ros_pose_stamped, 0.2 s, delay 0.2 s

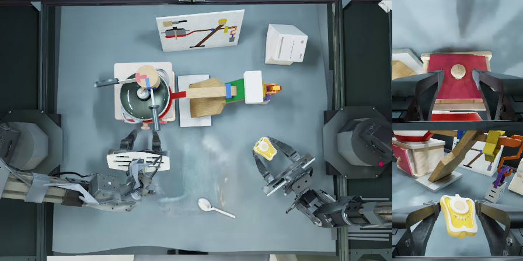R -9 -184 80, 77 59 -26, 62 -78 7, 48. L 29 130 64, 64 -1 -76, 3 100 1, 41. Camera 0 2 848, 5 -1 -100, -1 -100 1
right_pose: {position: {x: -0.0095, y: -0.1841, z: 0.0798}, orientation: {x: -0.741, y: -0.282, z: -0.585, w: 0.173}}
right_gripper: {position: 0.0476}
left_pose: {position: {x: 0.0295, y: 0.1299, z: 0.0642}, orientation: {x: 0.015, y: 0.939, z: 0.000, w: 0.343}}
left_gripper: {position: 0.0411}

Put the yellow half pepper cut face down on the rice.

right_pose: {position: {x: -0.0112, y: -0.1936, z: 0.1409}, orientation: {x: -0.696, y: -0.381, z: -0.600, w: 0.100}}
right_gripper: {position: 0.0049}
left_pose: {position: {x: 0.0296, y: 0.1302, z: 0.0644}, orientation: {x: 0.015, y: 0.939, z: 0.000, w: 0.343}}
left_gripper: {position: 0.0418}
